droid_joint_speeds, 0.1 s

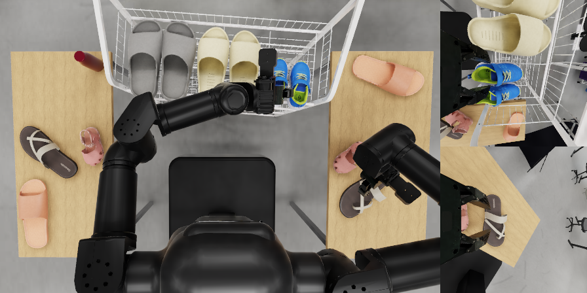R joints -89 -78 129 -113 92 -88 17, 102 -523 47, -43 -37 -82, -65 76 0, 59. L joints -62 4 -89 -75 139 16 61, 427 -174 54, 18 -30 -94, -5 -95 29, 65. Camera 301 7 1109, -6 1 -100, 1 -100 -1

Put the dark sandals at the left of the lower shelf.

[0.00, 0.00, 0.00, 0.00, 0.00, 0.00, 0.00, 0.38, -0.13, 0.24, 0.15, -0.40, 0.27, 0.10, 0.29, 0.31]
